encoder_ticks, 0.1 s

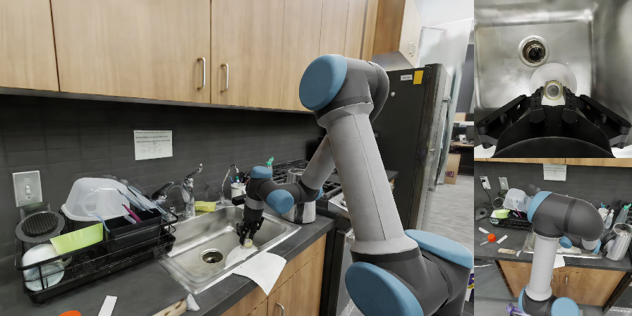R joints -190 -66 124 -160 -87 -15, 551 52 108, 22 2 -98, 10 -100 0, 42. Camera -104 608 579, 79 -60 -17, -60 -80 2
-115,1300,3454,225,1062,1875,42

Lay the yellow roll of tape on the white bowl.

-116,1302,3457,224,1063,1875,2
